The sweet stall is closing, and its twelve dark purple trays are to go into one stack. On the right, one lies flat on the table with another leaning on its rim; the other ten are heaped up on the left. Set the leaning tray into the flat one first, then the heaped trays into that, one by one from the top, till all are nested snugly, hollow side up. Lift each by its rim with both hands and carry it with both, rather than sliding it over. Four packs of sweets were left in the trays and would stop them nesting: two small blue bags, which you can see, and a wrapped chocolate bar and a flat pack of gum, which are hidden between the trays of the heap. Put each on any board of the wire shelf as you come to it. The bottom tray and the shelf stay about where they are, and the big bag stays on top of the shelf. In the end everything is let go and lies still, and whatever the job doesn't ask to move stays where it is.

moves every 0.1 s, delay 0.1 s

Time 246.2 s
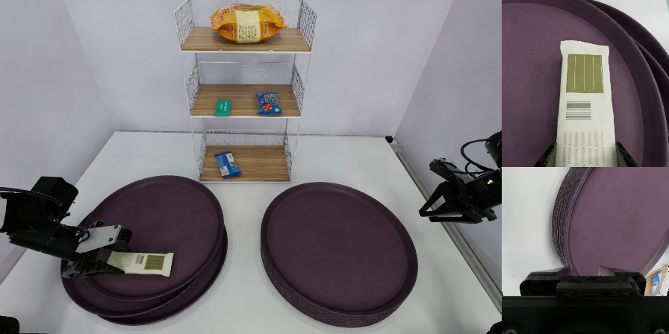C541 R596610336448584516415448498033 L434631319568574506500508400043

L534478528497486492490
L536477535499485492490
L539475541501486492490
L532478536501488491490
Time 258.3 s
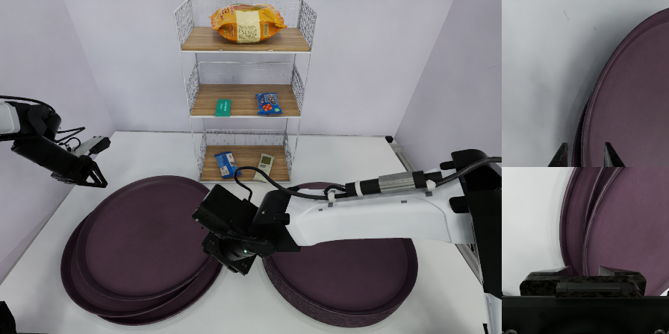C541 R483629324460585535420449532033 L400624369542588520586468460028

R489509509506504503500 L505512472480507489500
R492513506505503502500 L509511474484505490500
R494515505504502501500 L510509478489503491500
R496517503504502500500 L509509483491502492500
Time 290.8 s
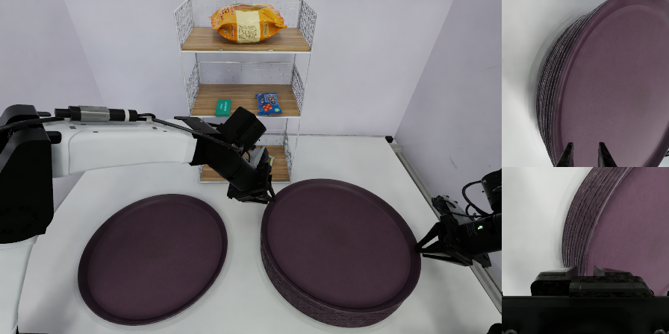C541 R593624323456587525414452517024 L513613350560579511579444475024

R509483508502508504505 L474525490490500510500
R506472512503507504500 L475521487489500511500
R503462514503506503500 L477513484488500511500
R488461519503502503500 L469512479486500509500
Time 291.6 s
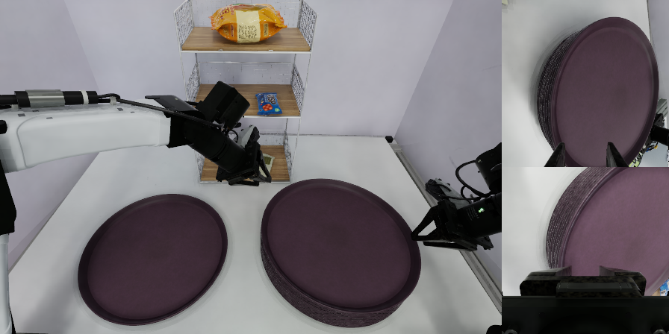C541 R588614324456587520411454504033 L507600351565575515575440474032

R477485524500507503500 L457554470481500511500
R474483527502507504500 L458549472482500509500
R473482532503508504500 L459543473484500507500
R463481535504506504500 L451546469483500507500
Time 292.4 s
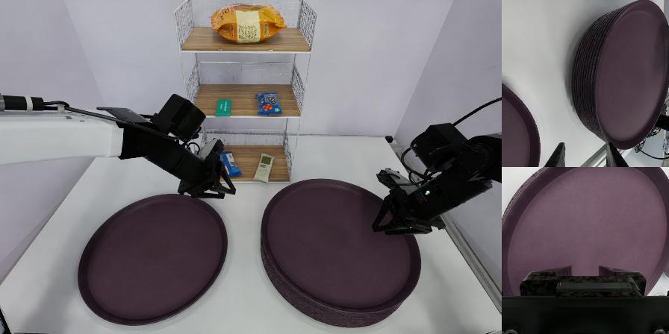C541 R569613329457590508410458492033 L488606346565575511576437482032

R454483536504504506500 L450550465481500506500
R462484533504506507500 L456546467481500507500
R462484532504506507500 L458543466482500506500
R460484531504506507500 L458543464481500505500
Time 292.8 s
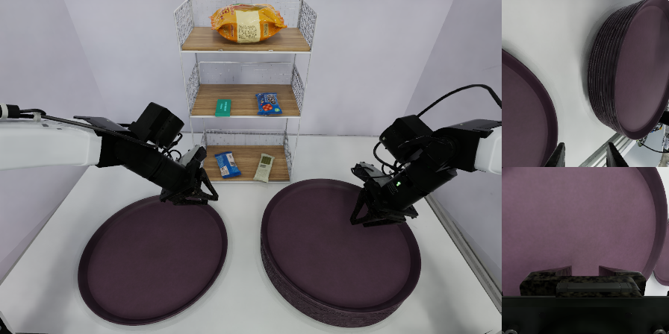C541 R558613333458591505410459485033 L478609344566575511575436485032

R451482533504503507500 L451548460479499506500
R459484529504504508500 L457545463479499506500
R460486529504505508500 L459544462479498506500
R458486528504505508500 L458544459478498505500
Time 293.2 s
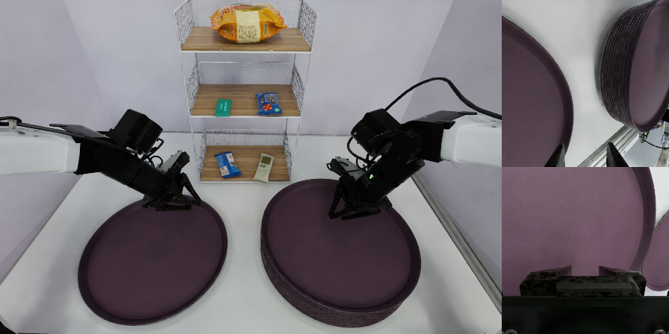C541 R548613337458591503411460478033 L469611342566574511575435488032

R449484531504503509500 L451548455476497505500
R458485527503505509500 L461543459477498505500
R472485523502508509500 L473539460478500505500
R470485523502508509500 L472539456477500505500
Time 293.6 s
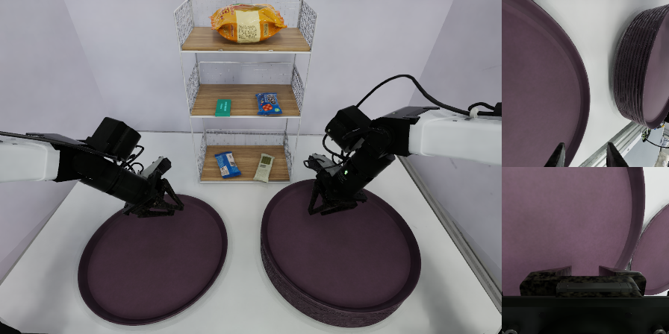C541 R537614340458591501413460471033 L459614340566574512575434493032

R459484526503506510500 L462543452475497505500
R461485524502506509500 L463543453475497505500
R457489522501505509500 L461542452474496505500
R469487520501507509500 L473538453475498504500
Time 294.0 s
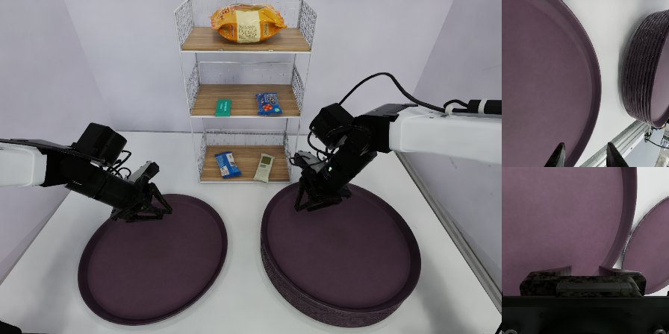C541 R529614343457590500415459466033 L452616339566574514575434497032

R461485523502507510505 L466541449474496504495
R455487523502506510505 L461541447473495504495
R461486522501507510500 L468539448474496504500
R457488522501506510500 L467538447473495503500
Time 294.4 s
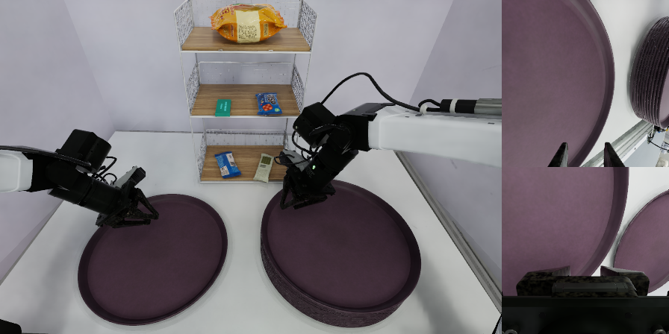C541 R521614345456590499417459462037 L444619337564575516576435503028

R469487519501508509500 L478536448474498502500
R460486522501507510500 L470537446473496502500
R454489521501506511500 L467537444473495502500
R446490524502506511500 L462538441473493502500
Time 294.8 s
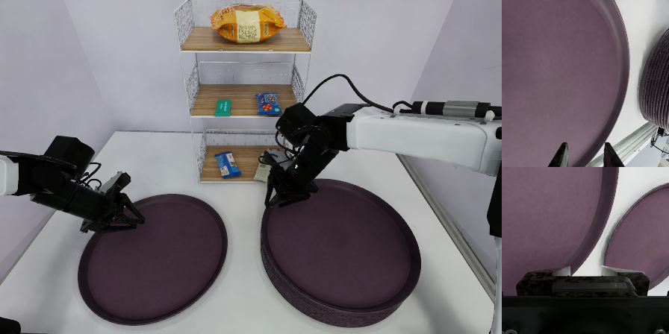C541 R512616348454589499419458459037 L436621336561577517577437508028

R458491519500507510500 L474535442473495501500
R472488516500509510500 L487531445474498499500
R471487518500509510500 L489530446475499499500
R461488523501509512500 L481532444474497499500
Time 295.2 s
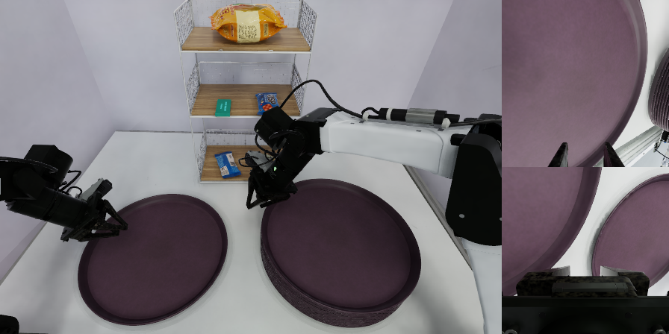C541 R503619349454589498421457455037 L428623333559579519578438514028

R450492526502508512500 L475533442474494499500
R447503523501507512500 L474533440474494499500
R448508521501507512500 L476532438474495499500
R461501520501508512500 L485530441474497498500
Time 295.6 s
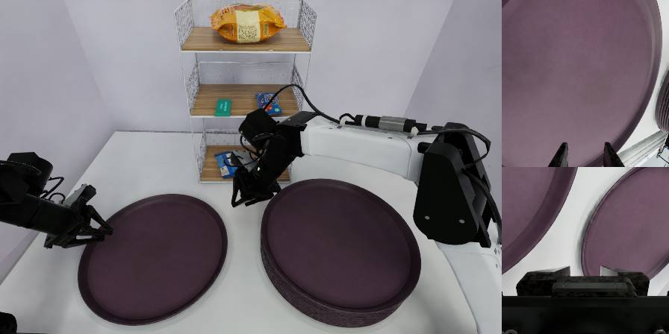C541 R492622352451587498424456452037 L418626331555580523578441520028

R466500522502509512500 L489529441474497497500
R469500522502510513500 L492528441474497495500
R471501524503510514500 L491528441474496495500
R473506521502510513500 L493527441475496494500
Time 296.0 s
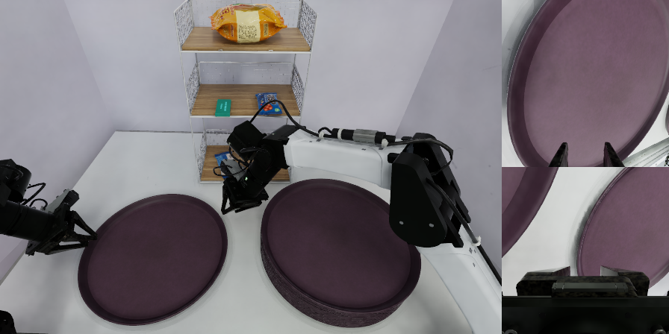C541 R486630353450587499425456451037 L410628329550583525579444525028

R478507519501509512500 L498527441475496493500
R482510516500509511500 L501527441475496492500
R486514514499509510500 L506529444475495491500
R488514512498509509500 L511529446475496490500
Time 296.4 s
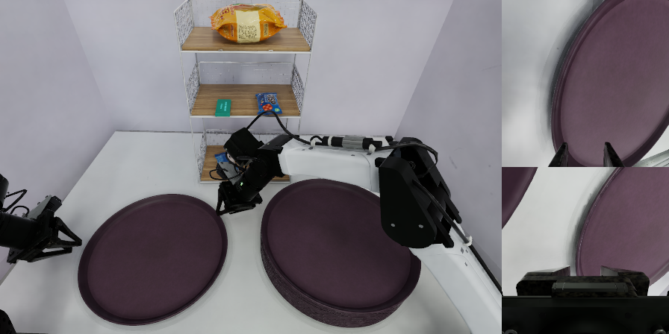C541 R483635355447585502427455449037 L402630326545585528580447530028

R489508512498509509500 L517528448476497489500
R488504513498509509500 L520529451476498488500
R488501512498509509500 L522530453477498488500
R489501512498509509500 L523530455477498488500
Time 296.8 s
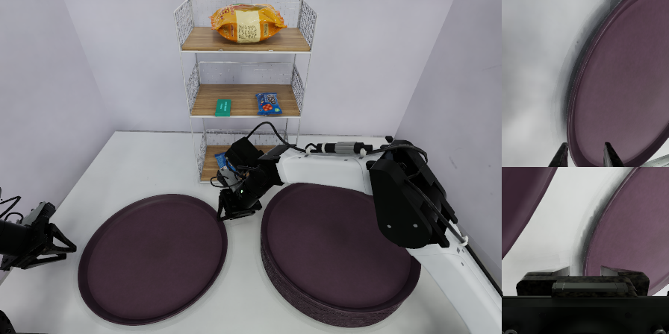C541 R483640356446584502427455449037 L400632324544586527579449533028

R490503511497509508500 L523529455478498488500
R490504510497509508500 L523529456478498488500
R489504509497509508500 L523529456478498488500
R489502508497509508500 L523528456478498488500
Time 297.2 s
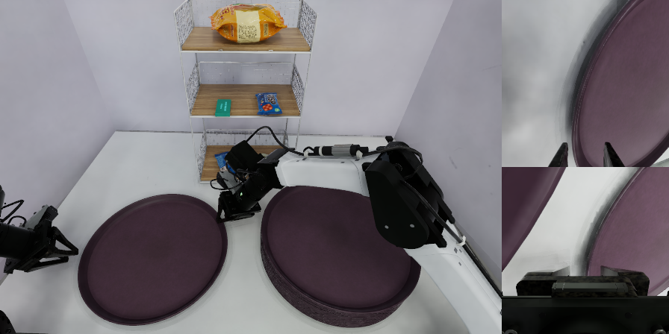C541 R482643356446584502427454449037 L400635323544586527580449533028

R489498508497509508500 L523525455478498488500
R489496509497509508500 L524522455478498488500
R490496509497509507500 L524521454477498487500
R491496509496509507500 L525521453477498487500
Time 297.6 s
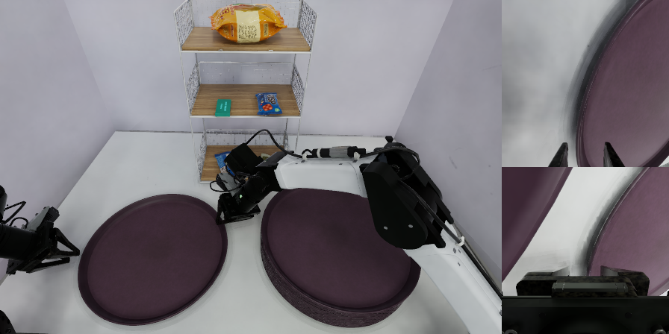C541 R482644356445584503427454449037 L399637324543586527580449533028

R492496508496509507500 L525521453477498487500
R493496507497507506500 L523517456479498488500
R495496505497506505500 L518509467484499491500
R498497503497504503500 L513502477488499493500
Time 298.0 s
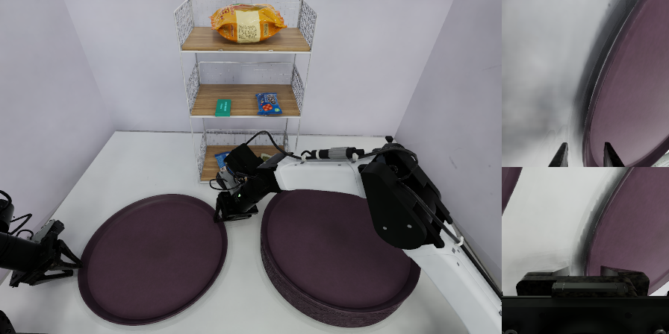C541 R480644357442582505427451453037 L403641318548586518577449538028

R499497502497502502500 L509499485492499495500
R500498501 L506499490494499496500
L504499493497499497500
R500497500 L503499497
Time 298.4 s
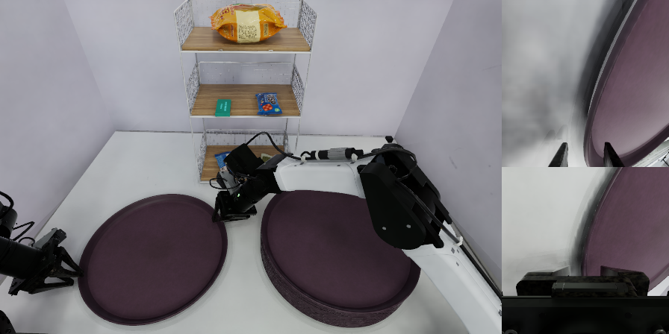C541 R479644357441580504427448456037 L405642313551585512575449543028

R500497501
R500498501 L501499502
R500498501 L500499503
R500498501 L500499502
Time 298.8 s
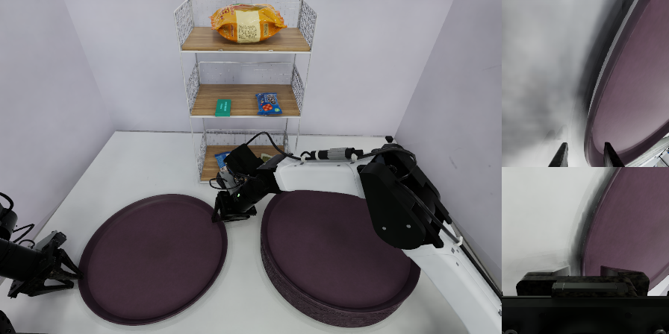C541 R479643357440580504427448456037 L405642312553584511573449544028

R500497501 L500499502
R500498501 L499500502
R500498501 L499500502
R500498501 L499500502
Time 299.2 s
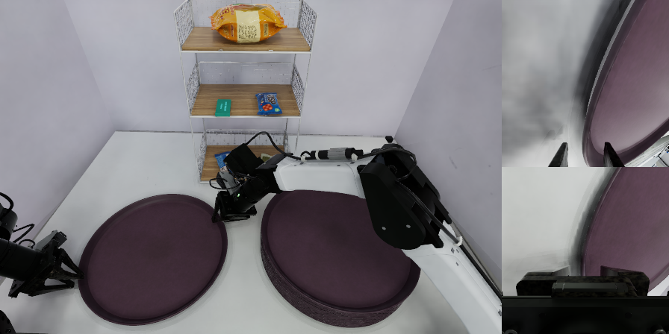C541 R479643357441580504427448457037 L406642312553584511573448544028

R500498501 L499500502
R500498501 L499500502
R500498501
R500498501
R500498501
R498501501501501500481 L500502502500500501490
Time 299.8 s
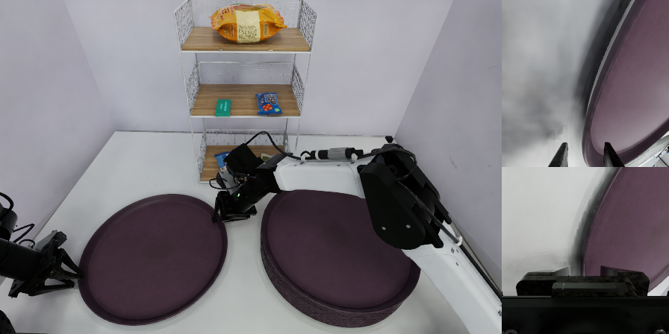C541 R479643357441581503427448456037 L406642313553584511573448544028

R496503500500501500481 L502504503499500501490
R495505500500501500487 L503505503499501501494
R496505500500501500494 L503505502499501500495
R497505500500501500495 L502505500498501500495
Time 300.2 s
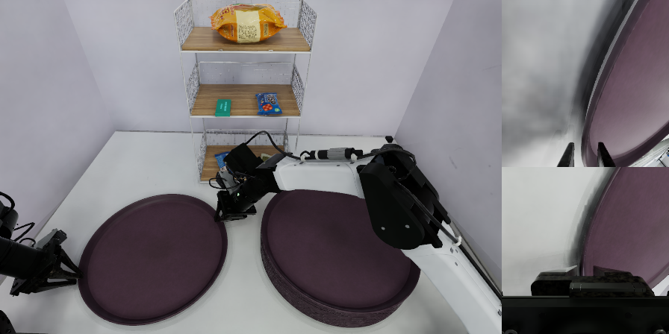C541 R479643357441580504427448456019 L405642314552584512573448544018

R498504500 L502504498
R498503500 L502503498
R498503500 L502503498
R498503500 L502503498
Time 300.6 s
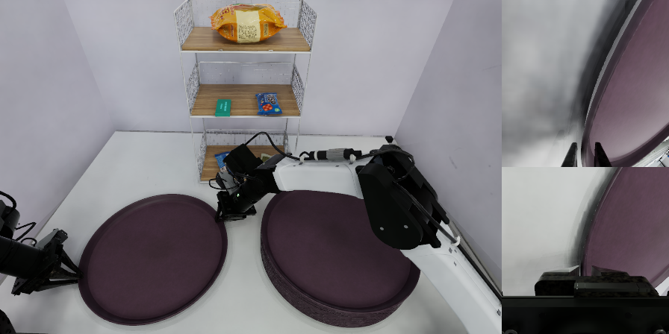C541 R479644357441580504427448456015 L405642314552584512573448544014

R499502500500501500495 L502502498498501500495
R500501501500501500495 L501500498499501500495
R500500502500501500486 L499499499500500500487
R500500502500501500489 L499499499500500500490
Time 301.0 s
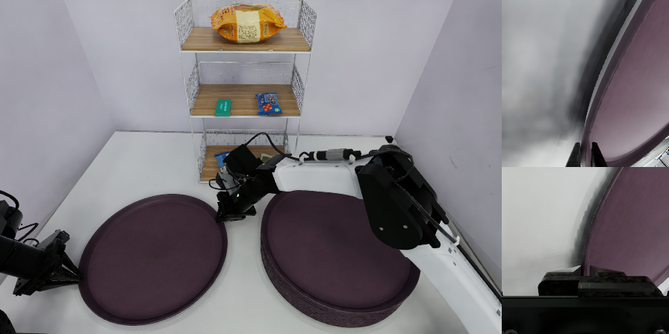C541 R479644357441580504427448456009 L406643314553584511573448544007

R499502500500501500493 L500501500500500500495
R498504500500501500493 L502503500500500500495
R498504500500501500493 L502503500500500500495
R498503500 L501503500
R498504500 L501503500
R498503500 L502503499
R498504500 L502503499
R498503500 L502503499
R498503500 L502503499
R498503500 L502503499
R499494500 L500494500
R500485500 L499486501500500501495
R501475500 L499475502
R501465500500500500493 L500465502
R503450501 L502452504
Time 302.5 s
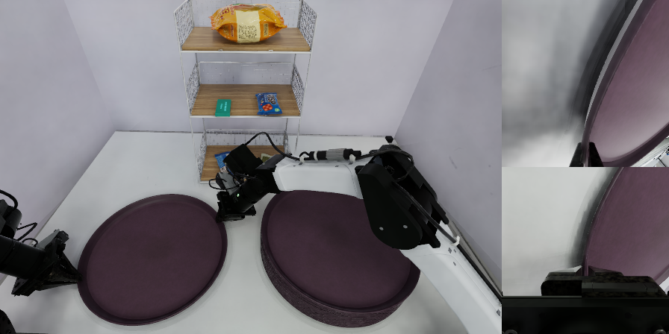C541 R478643357440580503427447456007 L406641313552585511573449545005

R507439500 L505444504
R518428499 L516435503
R529419498499500496493 L526427502500501497495
R528432495499500495493 L525443501500501496495
